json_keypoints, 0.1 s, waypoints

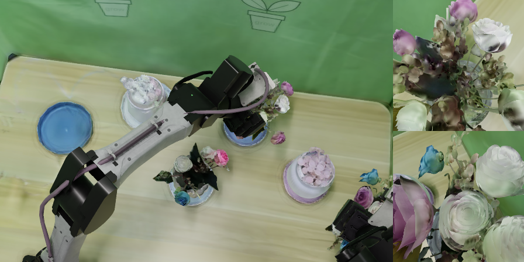R 201 -382 220, 56 -26 -79, -42 -91 0, 67. L 432 -119 146, 41 -46 -79, -76 -65 -1, 77. Camera 15 -75 1081, 34 6 -94, 17 -99 0
{"right": {"points": [134.3, -350.5, 314.4, 219.5, -342.4, 219.7, 182.6, -421.4, 219.8]}, "left": {"points": [383.3, -63.8, 240.8, 395.6, -151.1, 146.2, 468.8, -87.8, 146.8]}}

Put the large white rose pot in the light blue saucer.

{"right": {"points": [134.2, -350.1, 314.6, 210.8, -360.6, 219.9, 191.0, -402.8, 220.0]}, "left": {"points": [377.9, -62.5, 225.8, 405.1, -135.2, 130.2, 446.6, -98.6, 130.2]}}
